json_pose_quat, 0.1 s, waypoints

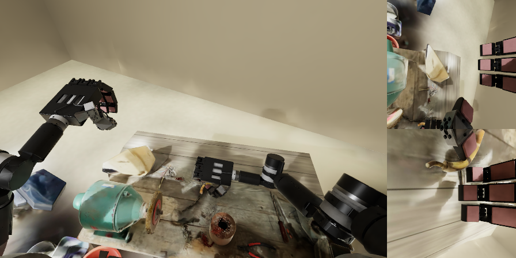R 568 -50 41, -43 68 -60, 86 51 -4, 14, tips -22 93 160, -31 116 145, -41 124 111, -37 144 87. L 603 298 439, 43 -84 -33, -82 -51 25, 65, tips -26 -97 159, -18 -165 176, -26 -185 150, -24 -204 122. Base. Camera 109 1 876, 71 0 -71, 0 -100 0
{"right": {"position": [0.568, -0.050, 0.041], "rotation": [0.399, -0.452, -0.771, -0.205], "gripper": 0.014, "thumb": [-0.022, 0.093, 0.160], "index": [-0.031, 0.116, 0.145], "middle": [-0.041, 0.124, 0.111], "ring": [-0.037, 0.144, 0.087]}, "left": {"position": [0.603, 0.298, 0.439], "rotation": [0.367, 0.745, -0.330, 0.450], "gripper": 0.065, "thumb": [-0.026, -0.097, 0.159], "index": [-0.018, -0.165, 0.176], "middle": [-0.026, -0.185, 0.150], "ring": [-0.024, -0.204, 0.122]}, "base": [0.000, 0.000, 0.000]}

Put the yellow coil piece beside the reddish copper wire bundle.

{"right": {"position": [0.631, -0.005, 0.059], "rotation": [0.358, -0.551, -0.725, -0.205], "gripper": 0.013, "thumb": [-0.021, 0.093, 0.160], "index": [-0.031, 0.116, 0.146], "ring": [-0.037, 0.145, 0.088]}, "left": {"position": [0.603, 0.298, 0.440], "rotation": [0.367, 0.747, -0.327, 0.448], "index": [-0.017, -0.166, 0.176], "middle": [-0.025, -0.186, 0.151], "ring": [-0.024, -0.205, 0.122]}, "base": [0.000, 0.000, 0.001]}
